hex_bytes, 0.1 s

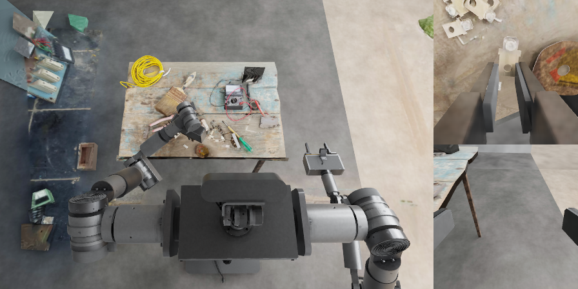R 480 1119 417, 0 37 93, 100 -3 1, 80. L -110 1149 461, 1 100 -1, 88 -2 -48, 11. Camera 1203, 1 94 35, 100 -1 0

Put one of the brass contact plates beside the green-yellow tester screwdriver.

80080080080080080000085893580C8047ECA2BE29
